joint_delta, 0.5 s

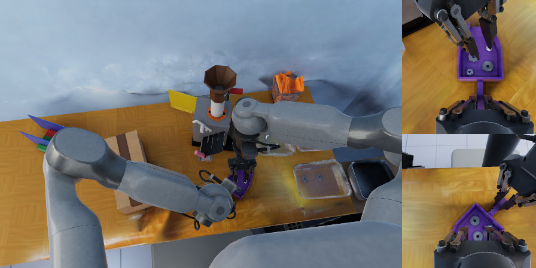R joints 30 51 -85 94 6 36 -75, 360 -138 54, -32 1 -95, 0 100 1, 29. L joints 154 78 -86 -112 -129 14 -53, 310 -83 12, 25 -24 -94, -70 -71 0, 12. Camera 103 34 990, 44 -6 -90, -13 -99 0

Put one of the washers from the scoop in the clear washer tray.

R510513472499495502525501 L500500500500500500500488
